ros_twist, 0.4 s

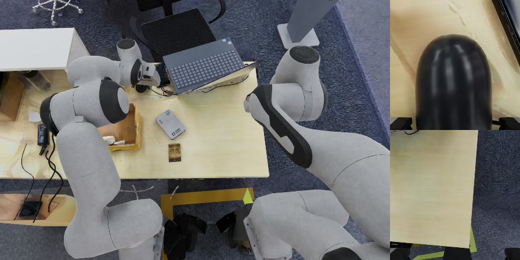R 330 -249 300, -2 1 -100, 1 -100 -1, 78. L 657 248 20, -3 0 -100, -22 -98 1, 71. Camera -45 35 1057, 40 -3 -92, -8 -100 0

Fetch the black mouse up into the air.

right_twist: {linear: {x: 0.000, y: 0.000, z: 0.000}, angular: {x: 0.00, y: 0.00, z: 0.00}}
right_gripper: {position: 0.078}
left_twist: {linear: {x: 0.000, y: 0.001, z: 0.001}, angular: {x: 0.00, y: -0.01, z: 0.00}}
left_gripper: {position: 0.073}
